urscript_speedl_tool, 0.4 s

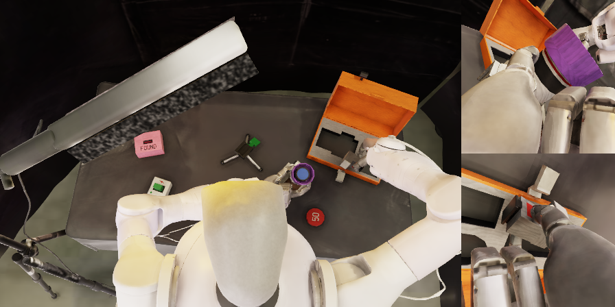R 430 1183 401, -18 95 -24, -54 -30 -78, 28, tips -38 -84 197, -36 -120 196, -18 -80 97, 2 -80 89, 20 -86 80. L 215 1128 341, 65 -40 64, 74 14 -66, 53, tips -45 73 198, -44 139 199, -16 78 99, 5 79 94, 23 83 83. Camera 1272, -1 94 34, 100 1 0

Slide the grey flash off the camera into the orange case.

speedl(in_tool([0.142, -0.115, 0.007, 0.32, 0.23, -0.43]), a=5) # right
rq_move(212) # right
set_thumb([0.000, 0.000, 0.000]) # right
set_index([0.000, 0.000, 0.000]) # right
set_middle([0.000, 0.000, 0.000]) # right
set_ring([0.000, 0.000, 0.000]) # right
set_little([0.000, 0.000, 0.000]) # right
speedl(in_tool([-0.121, -0.107, 0.020, 0.45, -0.32, -0.18]), a=5) # left
rq_move(145) # left
set_thumb([0.000, 0.000, 0.000]) # left
set_index([0.000, 0.000, 0.000]) # left
set_middle([0.000, 0.000, 0.000]) # left
set_ring([0.000, 0.000, 0.000]) # left
set_little([0.000, 0.000, 0.000]) # left
